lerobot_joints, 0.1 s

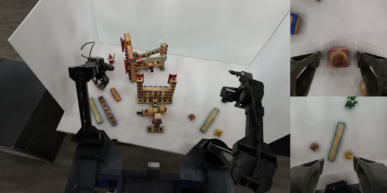R joints -20 -33 41 2 69 -3, 221 -355 258, 20 -5 -98, -31 -95 -1, 54. L joints 6 42 -2 11 62 37, 425 379 15, -22 16 -96, 61 79 -1, 61. Camera -197 31 996, 50 3 -87, 7 -100 1
{"right_j1.pos": -20.1, "right_j2.pos": -32.8, "right_j3.pos": 41.3, "right_j4.pos": 2.2, "right_j5.pos": 68.7, "right_j6.pos": -2.8, "right_grip.pos": 79, "left_j1.pos": 6.4, "left_j2.pos": 42.4, "left_j3.pos": -2.3, "left_j4.pos": 11.1, "left_j5.pos": 62.1, "left_j6.pos": 37.4, "left_grip.pos": 90}

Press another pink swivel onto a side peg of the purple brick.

{"right_j1.pos": -20.9, "right_j2.pos": -31.5, "right_j3.pos": 41.3, "right_j4.pos": 1.9, "right_j5.pos": 68.0, "right_j6.pos": -2.9, "right_grip.pos": 81, "left_j1.pos": 6.3, "left_j2.pos": 42.6, "left_j3.pos": -2.5, "left_j4.pos": 11.1, "left_j5.pos": 62.1, "left_j6.pos": 37.5, "left_grip.pos": 31}
